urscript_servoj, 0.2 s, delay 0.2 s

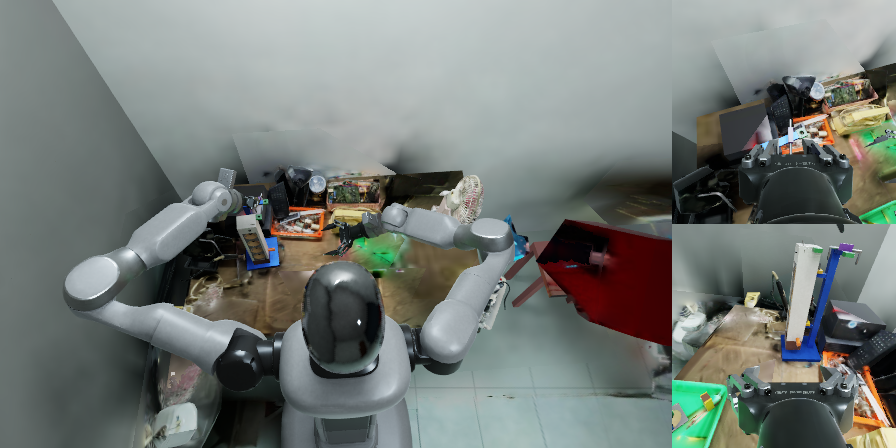R joints 8 54 -81 80 55 11 -34, 481 44 184, 2 87 -50, 99 3 10, 92. L joints 110 28 -65 -106 -125 39 -19, 563 264 368, 52 -20 -83, -32 -95 2, 36. Camera -193 9 1502, 49 -1 -87, -6 -100 -2
servoj([0.1443, 0.9391, -1.4092, 1.3936, 0.9685, 0.1859, -0.5968]) # right
rq_move(24) # right
servoj([1.9224, 0.4912, -1.1389, -1.8544, -2.1817, 0.6830, -0.3347]) # left
rq_move(165) # left

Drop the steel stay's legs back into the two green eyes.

servoj([1.9415, 0.5477, -1.0918, -1.8316, -2.1859, 0.6112, -0.2967]) # left
rq_move(168) # left
